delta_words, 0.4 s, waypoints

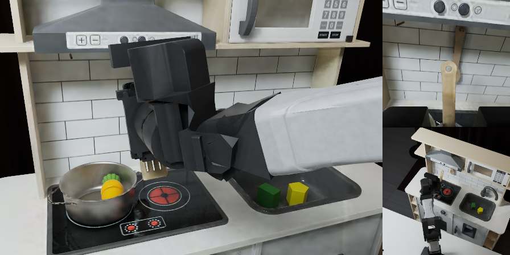R -55 219 472, -30 19 93, 94 -10 32, 13. Camera 417, 2 39 92, 100 -5 0

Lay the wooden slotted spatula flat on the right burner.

R right 44 down 30 near 9 tipnear 24 cw 2 tipright 3 close 13
